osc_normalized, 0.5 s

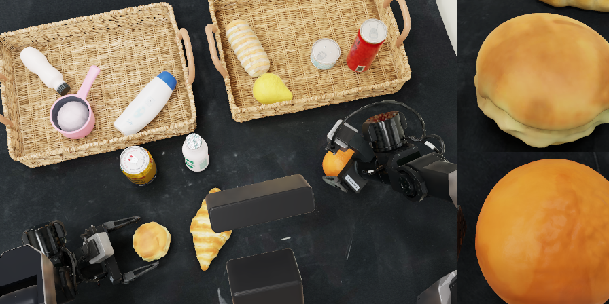R 316 -233 43, 40 32 -86, 62 -78 1, 93. L 250 188 39, 18 -95 -26, -98 -19 2, 93. Camera 72 59 1142, 28 -7 -96, -23 -97 0

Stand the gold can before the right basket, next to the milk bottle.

[-0.002, 0.002, -0.014, 0.006, -0.012, 0.000, 0.47, 0.065, 0.092, 0.181, 0.024, 0.027, 0.067, -0.99]
